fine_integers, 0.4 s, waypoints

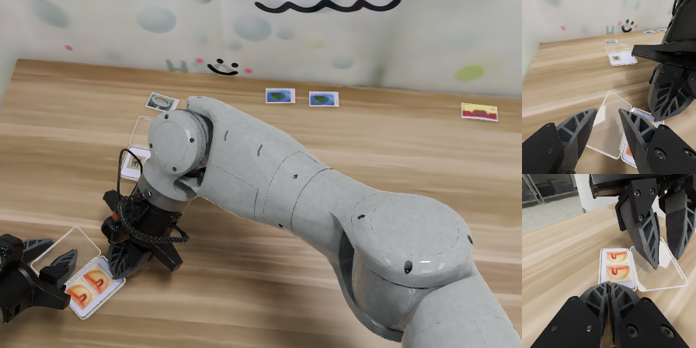R 297 203 14, -53 46 -71, 65 76 0, 0. L 312 290 37, 69 -22 -69, -31 -95 -1, 34. Camera 102 -21 801, 42 4 -91, 8 -100 0
29670,20274,1393,-8327,-22383,-3479,0,31241,29012,3734,27526,-4422,11702,3372

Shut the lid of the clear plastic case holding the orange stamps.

29719,20275,1212,-8389,-22384,-3491,0,28283,26045,5334,27525,-4419,11672,3366
